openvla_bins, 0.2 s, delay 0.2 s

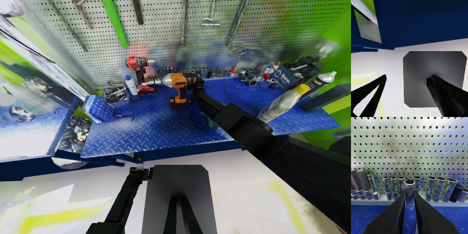R 113 -272 653, -14 -87 47, 99 -13 6, 18. L -217 371 685, 1 22 97, 100 0 -1, 99. Base. Camera 520, -1 -50 -86

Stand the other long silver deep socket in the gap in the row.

130 126 131 128 130 128 27 128 128 128 128 128 128 252 128 128 128
